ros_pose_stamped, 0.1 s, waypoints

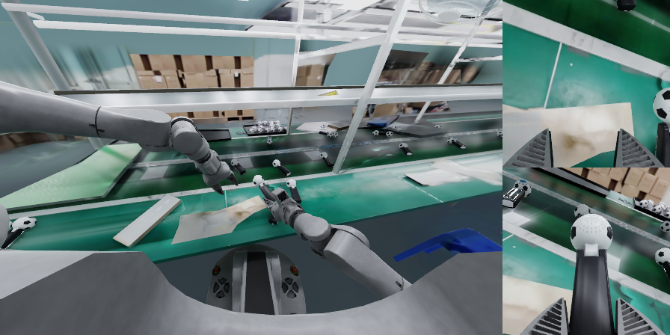R 267 -69 98, 86 26 -43, 42 -84 33, 49. L 254 127 170, 38 -22 -90, 37 -86 36, 66. Base. Camera -234 23 600, 84 0 -55, 0 -100 0
right_pose: {position: {x: 0.2670, y: -0.0685, z: 0.0981}, orientation: {x: 0.799, y: 0.278, z: 0.532, w: 0.021}}
right_gripper: {position: 0.0485}
left_pose: {position: {x: 0.2537, y: 0.1271, z: 0.1700}, orientation: {x: 0.949, y: 0.221, z: 0.167, w: 0.152}}
left_gripper: {position: 0.0662}
base: {forward: 0.0000, left: 0.0000, turn_left: 0.000}

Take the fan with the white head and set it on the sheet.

right_pose: {position: {x: 0.2566, y: -0.0302, z: 0.0987}, orientation: {x: 0.782, y: 0.298, z: 0.547, w: 0.028}}
right_gripper: {position: 0.0059}
left_pose: {position: {x: 0.2562, y: 0.0925, z: 0.1736}, orientation: {x: 0.935, y: 0.256, z: 0.182, w: 0.162}}
left_gripper: {position: 0.0678}
base: {forward: -0.0007, left: 0.0004, turn_left: 0.001}
